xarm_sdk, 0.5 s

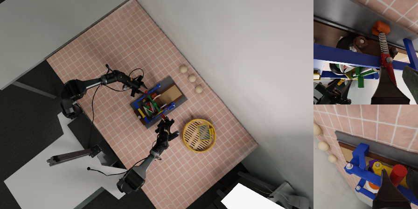R 442 -143 93, 46 45 -76, -87 9 -48, 33. L 455 90 114, 34 -59 -73, 89 45 5, 29. Camera 341 -178 1400, 9 11 -99, 78 -63 0
right.set_servo_cartesian([441.7, -142.8, 93.3, -147.8, 25.9, -80.5])
right.set_gripper_position(282)
left.set_servo_cartesian([455.1, 90.2, 113.7, 175.9, 42.6, 114.3])
left.set_gripper_position(248)

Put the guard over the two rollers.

right.set_servo_cartesian([434.8, -157.8, 119.7, -145.1, 23.2, -77.5])
right.set_gripper_position(432)
left.set_servo_cartesian([455.1, 90.2, 113.8, 175.9, 42.6, 114.2])
left.set_gripper_position(249)
